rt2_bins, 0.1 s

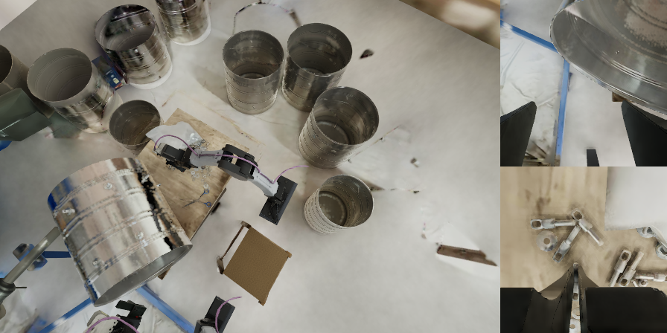R 497 -225 18, 56 3 -83, 5 -100 0, 5. L 275 352 305, 83 -2 -56, -2 -100 0, 87. Camera -9 -16 1324, 14 -27 -95, -88 -48 0

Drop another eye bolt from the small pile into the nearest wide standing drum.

0 130 128 142 129 121 128 255 128 128 128 128 128 128 0
